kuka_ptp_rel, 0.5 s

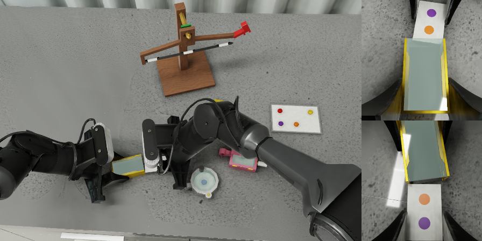R joints 42 112 -82 33 50 -73, 260 79 23, -7 50 -87, 99 15 1, 32. L joints 2 80 -37 -51 54 109, 240 176 20, 18 -59 -79, -96 -29 0, 40. Camera -1 -5 715, 46 7 -88, 6 -100 -4

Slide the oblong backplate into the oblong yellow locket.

R: PTP_REL {A1 -0.81, A2 3.35, A3 -4.96, A4 0.66, A5 4.54, A6 -4.86}
R: GRIP(26.9)
L: GRIP(0.0)
